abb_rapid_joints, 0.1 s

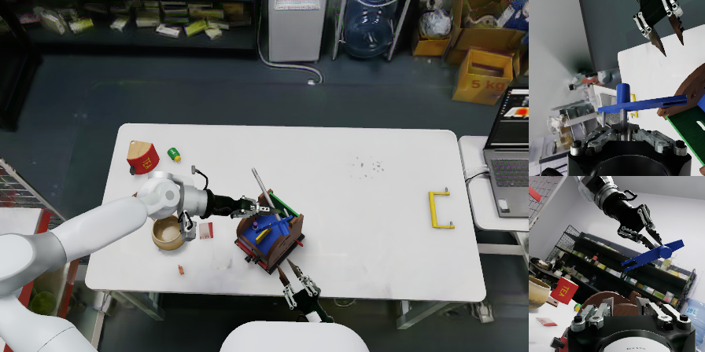R joints -52 42 -45 99 -12 21 52, 387 -34 171, 81 55 21, 39 -77 50, 32. L joints 139 41 -83 -94 32 -33 -21, 486 -10 298, 8 -91 -41, 18 42 -89, 10. Camera 48 -13 1338, 46 3 -89, 3 -100 -2
T_ROB_R: MoveAbsJ [-51.6,42.4,-44.7,98.9,-12.3,20.5,52.4], vmax, fine, tool0;
T_ROB_R: g_MoveTo 32.4;
T_ROB_L: MoveAbsJ [139.1,41.3,-83.3,-94.1,32.2,-33.1,-20.8], vmax, fine, tool0;
T_ROB_L: g_MoveTo 9.8;

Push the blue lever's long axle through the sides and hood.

T_ROB_R: MoveAbsJ [-50.7,44.6,-43.2,97.8,-11.7,22.1,48.4], vmax, fine, tool0;
T_ROB_R: g_MoveTo 33.5;
T_ROB_L: MoveAbsJ [138.3,37.3,-82.8,-94.7,34.2,-34.3,-22.7], vmax, fine, tool0;
T_ROB_L: g_MoveTo 0.0;
